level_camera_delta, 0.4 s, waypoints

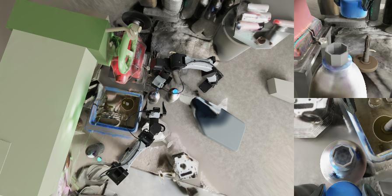R 63 1190 233, -33 77 -54, -85 0 52, 29. L 47 1244 139, 6 16 99, 100 -2 -5, 97. Camera 1502, 0 99 14, 100 0 0

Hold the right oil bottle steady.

R502500500500500500494 L494590524494501506501
